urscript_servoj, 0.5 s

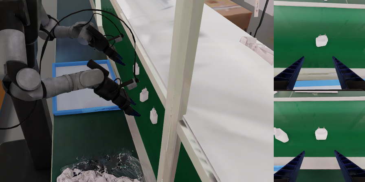R joints -10 -51 24 -104 -17 42 -47, 457 -318 75, 74 3 -67, 3 -100 -1, 83. L joints -19 20 -28 -103 -7 64 46, 479 141 82, 73 -1 -68, 1 -100 3, 82. Camera 234 -1228 843, 19 79 -58, 97 -23 1
servoj([-0.1793, -0.8902, 0.4276, -1.8196, -0.2882, 0.7396, -0.8168]) # right
rq_move(50) # right
servoj([-0.3343, 0.3501, -0.4890, -1.7942, -0.1160, 1.1233, 0.8094]) # left
rq_move(52) # left

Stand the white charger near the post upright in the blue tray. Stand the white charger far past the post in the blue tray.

servoj([-0.2015, -0.8721, 0.4259, -1.7951, -0.2747, 0.7574, -0.8108]) # right
rq_move(48) # right
servoj([-0.3702, 0.3352, -0.5287, -1.7484, -0.1539, 1.1263, 0.7626]) # left
rq_move(50) # left
